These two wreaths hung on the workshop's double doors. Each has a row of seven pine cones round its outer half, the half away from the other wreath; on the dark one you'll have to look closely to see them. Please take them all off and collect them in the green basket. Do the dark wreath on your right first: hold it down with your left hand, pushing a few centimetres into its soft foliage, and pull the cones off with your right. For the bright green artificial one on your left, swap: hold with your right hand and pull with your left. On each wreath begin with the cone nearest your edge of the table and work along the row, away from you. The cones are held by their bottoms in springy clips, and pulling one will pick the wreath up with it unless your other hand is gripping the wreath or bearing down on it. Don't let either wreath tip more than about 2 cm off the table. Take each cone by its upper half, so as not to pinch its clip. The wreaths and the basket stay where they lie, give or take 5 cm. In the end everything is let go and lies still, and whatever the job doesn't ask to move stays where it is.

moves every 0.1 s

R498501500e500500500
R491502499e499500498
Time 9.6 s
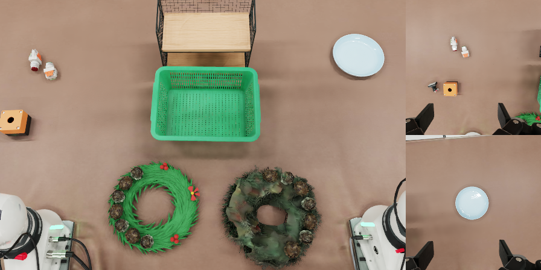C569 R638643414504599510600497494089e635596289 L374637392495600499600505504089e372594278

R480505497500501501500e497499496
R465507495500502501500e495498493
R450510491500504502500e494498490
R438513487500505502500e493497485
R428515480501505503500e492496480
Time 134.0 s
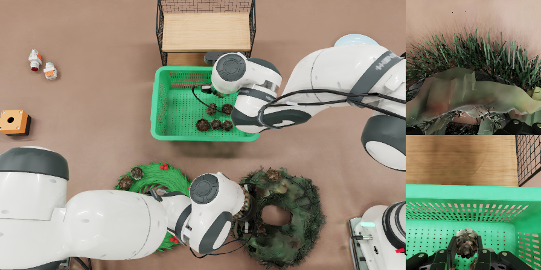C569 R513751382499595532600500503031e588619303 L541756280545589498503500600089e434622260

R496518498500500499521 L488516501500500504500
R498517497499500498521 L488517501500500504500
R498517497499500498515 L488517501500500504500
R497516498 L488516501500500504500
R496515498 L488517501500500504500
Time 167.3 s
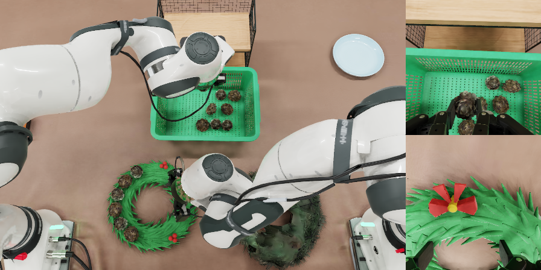C569 R472757290459591492520500402089e577621285 L499727376500595531600499503031e413610294

R504513499 L521566527
R504513499 L515566522
R504513499 L512564518
R504513499 L509554515
R504513499 L507548513
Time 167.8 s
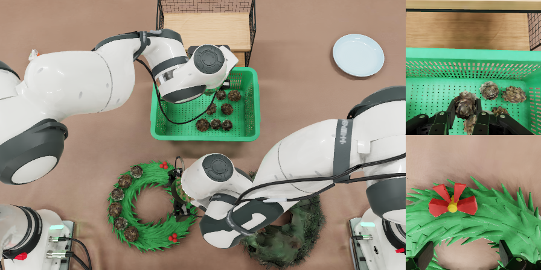C569 R472757290459591492520500402089e577621285 L502742380501595531600499501031e421619299

R504513499 L506543511
R504513499 L504541510
R504513499 L504539509
R504513499 L503537508
R504513499 L503536508
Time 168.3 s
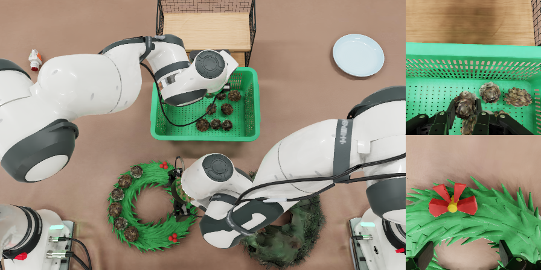C569 R472757290459591492520500402089e577621285 L503748381501595531600498501031e423622301

R504513499 L503533508
R504513499 L501531506501499500520
R504513499 L498529504500499500520
R504513499 L497529503499499501520
R504513499 L497527503499499501514
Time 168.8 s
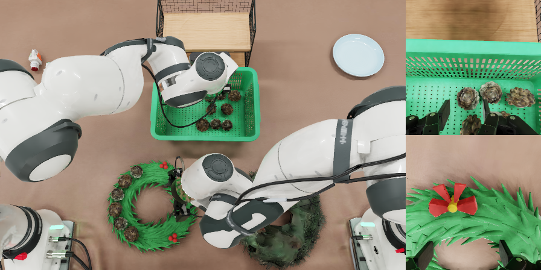C569 R472757290459591492520500402089e577621285 L503750381501595531600499501051e424623301

R504513499 L497527503
R504513499 L497527503
R504513499 L498526503
R504513499 L498526503
R504513499 L499524503
